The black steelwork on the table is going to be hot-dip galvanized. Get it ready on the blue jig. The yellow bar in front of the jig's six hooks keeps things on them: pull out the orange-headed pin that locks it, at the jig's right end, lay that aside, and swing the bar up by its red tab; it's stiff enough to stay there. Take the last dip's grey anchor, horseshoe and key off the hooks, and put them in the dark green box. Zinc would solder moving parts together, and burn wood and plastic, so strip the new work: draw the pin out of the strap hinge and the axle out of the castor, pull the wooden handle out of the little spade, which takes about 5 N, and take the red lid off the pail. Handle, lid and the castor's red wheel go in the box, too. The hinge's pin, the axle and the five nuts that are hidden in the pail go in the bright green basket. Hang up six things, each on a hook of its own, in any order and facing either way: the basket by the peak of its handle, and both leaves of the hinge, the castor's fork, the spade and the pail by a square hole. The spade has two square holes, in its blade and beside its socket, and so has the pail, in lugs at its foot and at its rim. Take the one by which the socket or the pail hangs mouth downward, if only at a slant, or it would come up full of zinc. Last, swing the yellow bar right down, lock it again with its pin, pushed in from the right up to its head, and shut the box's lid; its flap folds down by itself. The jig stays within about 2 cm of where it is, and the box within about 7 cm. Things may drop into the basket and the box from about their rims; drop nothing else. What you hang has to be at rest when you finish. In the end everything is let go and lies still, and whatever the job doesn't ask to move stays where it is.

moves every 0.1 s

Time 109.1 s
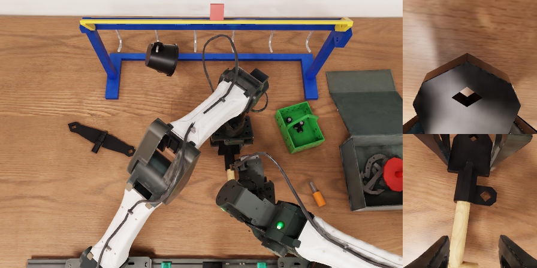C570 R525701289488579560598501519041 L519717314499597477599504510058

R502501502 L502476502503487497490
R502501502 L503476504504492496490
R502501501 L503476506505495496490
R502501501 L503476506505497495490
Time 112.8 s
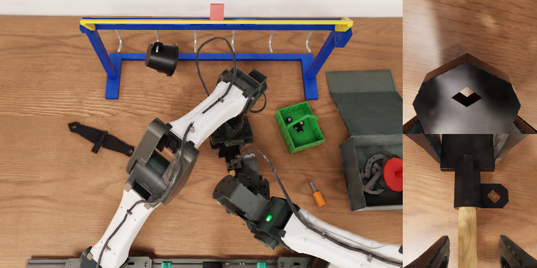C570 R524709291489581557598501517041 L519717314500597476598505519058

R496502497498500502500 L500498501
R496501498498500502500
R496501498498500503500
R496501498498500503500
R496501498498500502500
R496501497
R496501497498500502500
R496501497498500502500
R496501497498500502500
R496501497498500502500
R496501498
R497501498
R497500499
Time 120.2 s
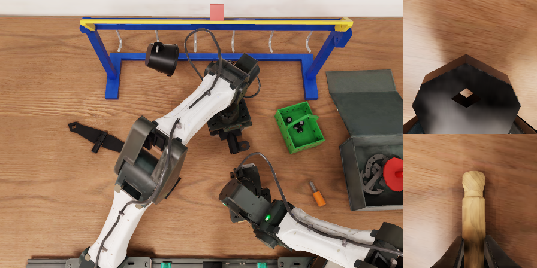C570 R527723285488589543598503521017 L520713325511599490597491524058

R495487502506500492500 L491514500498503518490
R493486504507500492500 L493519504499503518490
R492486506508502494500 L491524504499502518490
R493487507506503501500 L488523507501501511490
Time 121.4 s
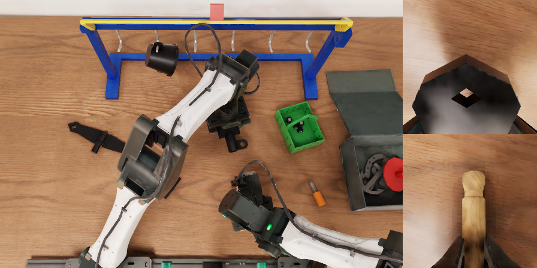C570 R528723279489590542597501523017 L519712327510599489597493523058

R492487508506502500490 L493515505501503509490
R491487510506503502490 L491522502500503509490
R490487510506503503490 L490523500499502510490
R490487510506503503490 L491522500500502509490
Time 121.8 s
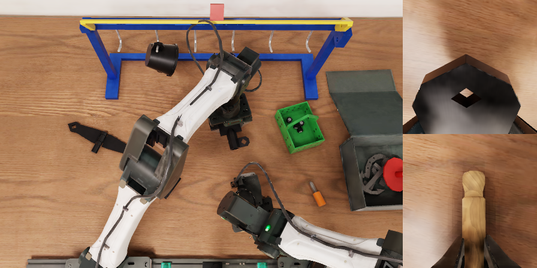C570 R528723279490590542597500523017 L520712328510599490597492523058

R490487510506503503490 L491521501500503509490
R490487510506502503490 L490521500500502509490
R490487510505502503490 L491520500500502509490
R490487510505502503490 L491521500500502509490
R490487510505502503490 L491520500500502509490
R490487510506502503490 L491520500500502509490
R490487510505502503490 L491521500500503509490
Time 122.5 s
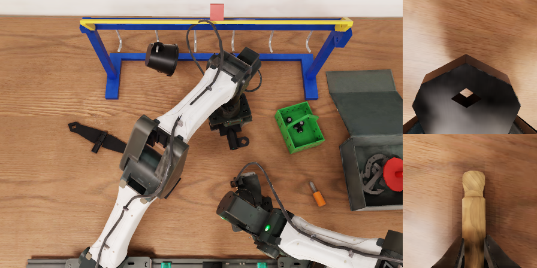C570 R528723279490590543597500522017 L520712328510599490597493523058

R491488509505502502490 L491520500500502509490
R492488508505502502490 L491521500500502509490
R492489507504502502490 L491520500500502509490
R493490506504502502490 L491521500500502509490
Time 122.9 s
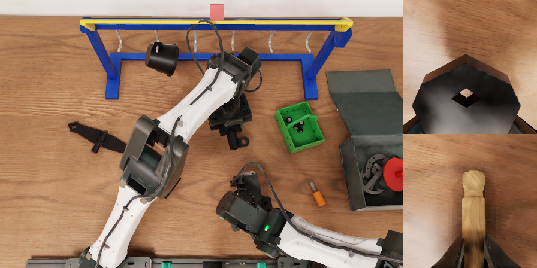C570 R528722280491589544598499522017 L520712328510599490597493523058

R492490507504502503490 L491520500500502509490
R493490507504502503490 L491520500500502509490
R493490507504501502490 L491521500500503509490
R493490507504501502490 L491520501500503509490
R493490507504501502490 L491520500500503509490
R493490507504502502490 L491520501500502508490
R493490507504502502490 L491521501500502508490
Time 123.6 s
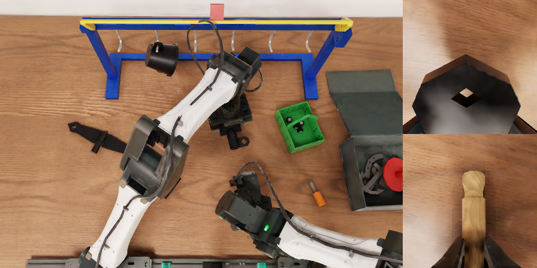C570 R527722280490589545598500522017 L520712328510599490597493523058

R494492506503501502490 L490521500500502509490
R495493504503501502490 L490521499499502509490
R495493504503501502490 L490521500499502509490
R496486504502501502490 L484518503502503507490
R496480504502501502490 L478515506505503506490
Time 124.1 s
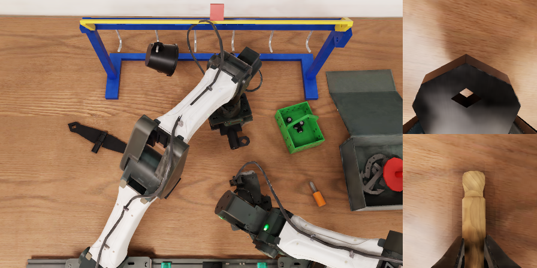C570 R528721280492589544598498522017 L520713328510599491597492523058

R505466508504508503490 L463507508510504504490
R515455512506514504490 L451491511516505502490
R535454517509525504490 L437474519525505501490
R551457522511534504490 L429468522529506502490
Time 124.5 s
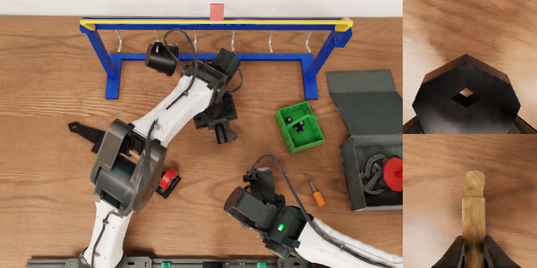C570 R534712280498589545599496512017 L512710332518598506596482520058

R562462523512540502490 L424472519530506506490
R565464523512542501490 L423478517530506509490
R567466523513543500490 L424482515529504513490
R569467521513542499490 L424482514529503515490
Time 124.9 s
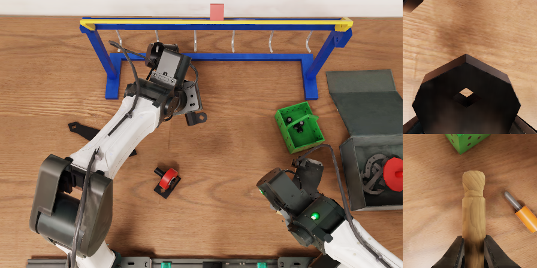C570 R560703286524586546593494463017 L490695341524586546595470508058

R572470519512541497490 L425481514529501518490
R573472518511540496490 L425481513528499520490
R575475516510540494490 L427483512526497522490
R575477516509539493490 L428485512525495523490
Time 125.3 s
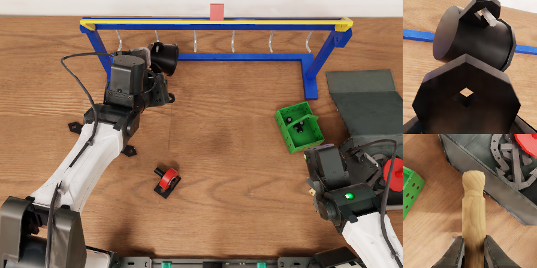C570 R584697290547581536564497423017 L470682349516564575597476499058

R576480516507538491490 L435490510520493523490
R577482514506538491490 L441494507516492523490
R574485512505536490490 L457506510509495519490
R570487511505535490490 L468516514504497516490
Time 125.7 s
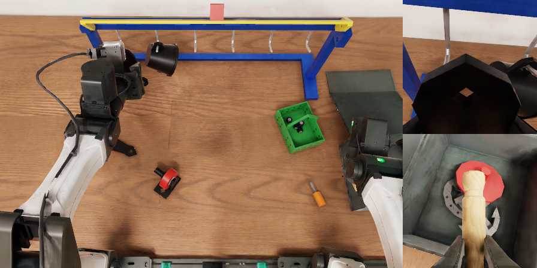C570 R608694294563576515527496404017 L456674354506546589599489499058

R556495509505528491490 L479524513499498512490
R544502507506523492490 L485532511495499509490
R525513503504514494490 L488527507495499507490
R513521502503508495490 L489517505498498506490
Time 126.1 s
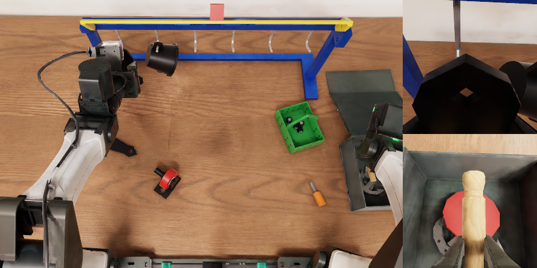C570 R620698298569573504507499400017 L454678356505546588600494498058

R507526500502505496490 L490513504498498506490
R503533493499504498490 L490514503498497506490
R502528490498503498490 L490515503497497505490
R502520491498503498490 L490515503497497505490
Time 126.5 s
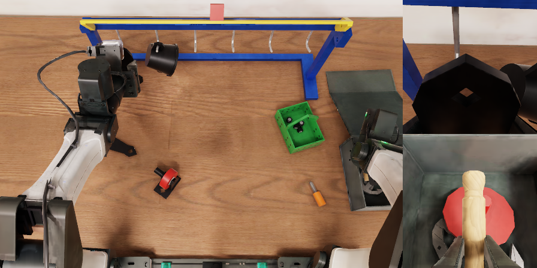C570 R621708299569572504505500400017 L454678357505546589600494497058

R502510492499502498490 L490515503497497505490
R502505493499502498490 L490515503497497505490
R502502493499502498490 L490515503497496505490
R502501494499502498490 L490515503497496505490
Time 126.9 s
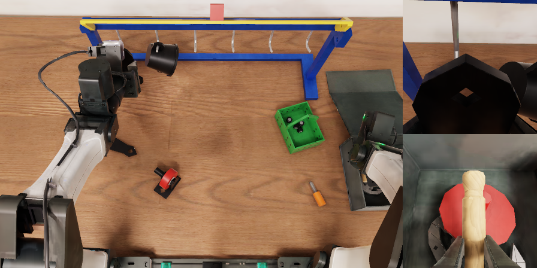C570 R621709298569572504505500400017 L454679357505547588600495497058

R502501494499502498490 L490512503498496505490
R502501494499502498490 L491509502499497504490
R502501494499502498490 L491509502499497504490
R502501494499502498490 L491509502498497504490
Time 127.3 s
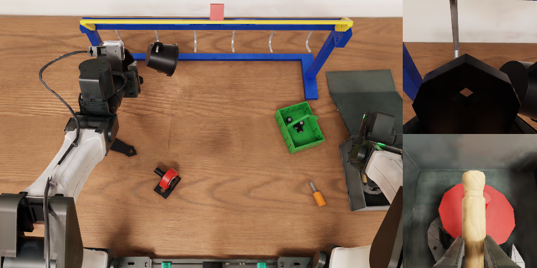C570 R621709298570572503505500400017 L454679357505546588600495496058

R502501495 L491510502498496504490
R502500496 L491510502498496504490
R501500498 L491510502498496504490
L491510502498497504490
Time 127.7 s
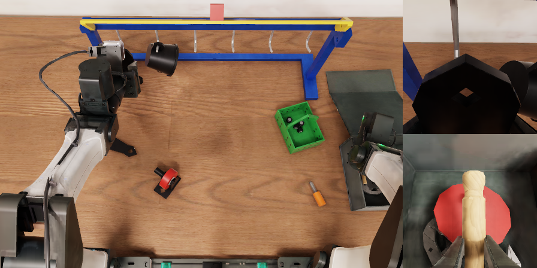C570 R621710297570571502504499400017 L454679357505546588600495496058

L491510502498497504490
L492509502498497504490
L491509502498496504490
L491509502498496504490
L491509502498496503490
L492509502498496503490
L492510502498496503490
L491509502498496503490
L492509502498497503490
L492509502498497503490
L492509502498496503490
L491509502498496504490
L491509502498496504490
L492510502498498502490
L492510503
L491510504498499501490
L493510504498500500490
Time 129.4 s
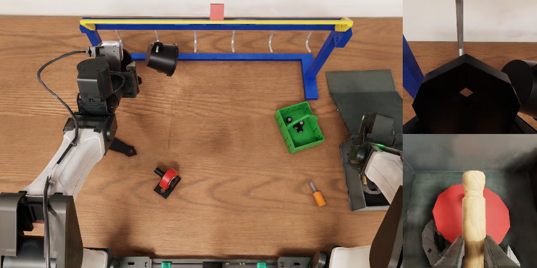C570 R621710297571571502503499400017 L453680357506547588600495496058

L494508504
L495507504
L496506504
L495506504
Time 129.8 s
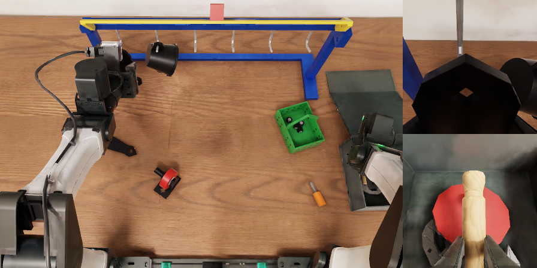C570 R621710297571571502503499400017 L453680357508547588600494495058

L494506504499498502490
L494506504499498502490
L494505504499498502490
L494505504499498502490
L494505504499498503490
L494505504499497503490
L494505504499497503490
L493505504499497503490
L493505504499497503490
L494505504499497503490
L493505504499497503490
L493505504499497503490
L493505504499497503490
L494505504499497503490
L494505504499497503490
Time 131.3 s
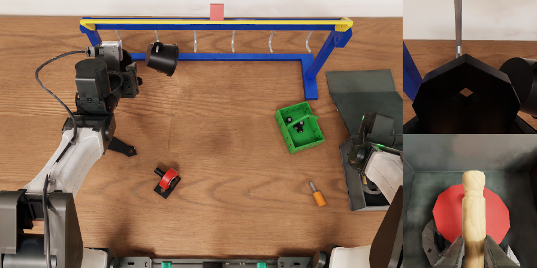C570 R621710297571571502503499400017 L453680357508548588600493494058

L494504503500498502490
L494503503500498502490
L494503503500498502490
L494503503500498502490
L494503503500498503490
L494503503500498503490
L494503503500498502490
L494503503500498502490
L495503503
L495504504500499501490
L496504504500500500490
L496504504
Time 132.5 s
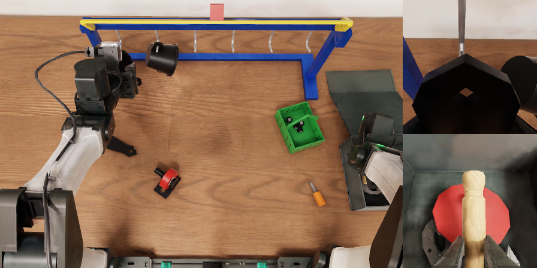C570 R621710297571571502503499400017 L452681357508548587600493494058

L497502504
L498501504
L498501504
L497501504
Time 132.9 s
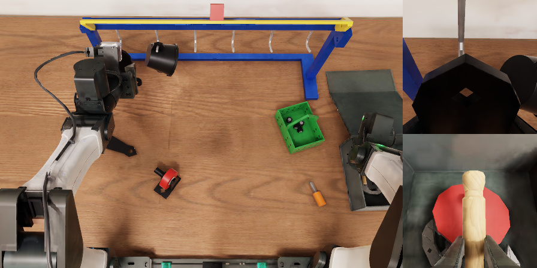C570 R621710297571571502503499400017 L452682358509548587600493494058

L497501504
L497501503
L497500503
L497500503
L497500503
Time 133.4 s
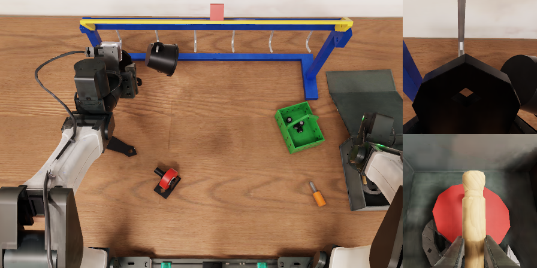C570 R621710297571571502503499400017 L452682358509548587600493494058

L497499503
L497499502
L498499501
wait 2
L499501502
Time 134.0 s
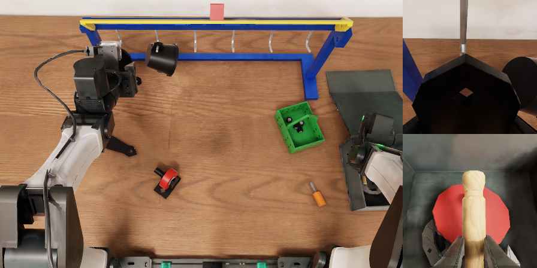C570 R621710297571571502503499400017 L452682358509548587600493494058

L499502504
L499503505
L499504506
L499504506
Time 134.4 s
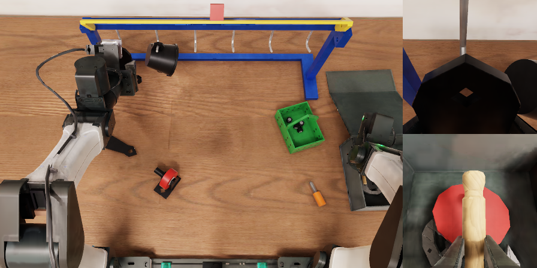C570 R621710297571571502503499400017 L452683360509548587600493494058

L499504506
L499504506
L498504507
L498504506
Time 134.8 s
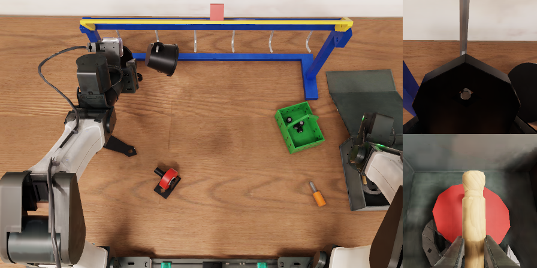C570 R621710297571571502503499400017 L452684362509548587600493494058

L498504506
L499505506
L499504506
L499505506
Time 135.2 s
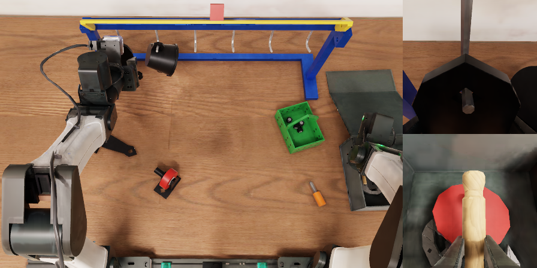C570 R621710297571571502503499400017 L452685364508548587600493494058

L499505507
L499505506
L499505506
L499505506
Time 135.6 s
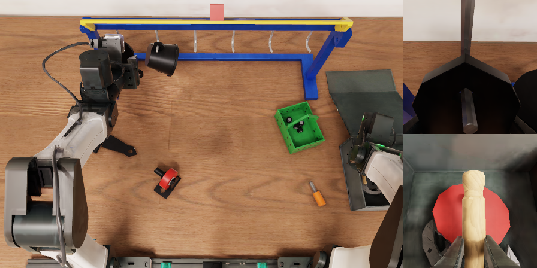C570 R621710297571571502503499400017 L452687367508548587600493494058

L499503505
L498502502
hold
hold
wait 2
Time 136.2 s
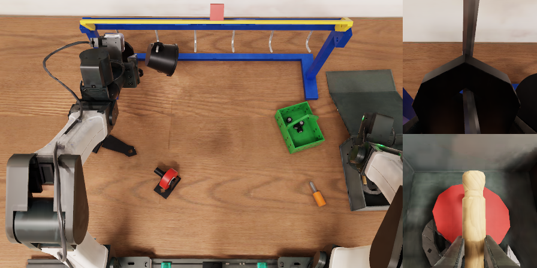C570 R621710297571571502503499400017 L452687367508548587600493494058

R500499500500500500525 L499501500499500500521
R500499500500500500525 L499501500499500500521
R500500500500500500517 L500501500499500500518
L501506497
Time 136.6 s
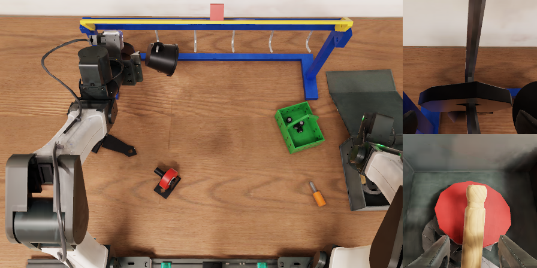C570 R621710297571571502503499400040 L451685368508546588600493494077

L501508496
L501508496
L501508496
L501508496
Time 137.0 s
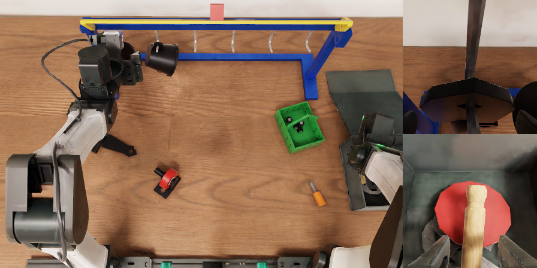C570 R621710297571571502503499400040 L451685368508546588600493494077

R501493500 L500505491
R501487499 L500502485
R501469500 L499496475
R502450505503500499500 L498489466
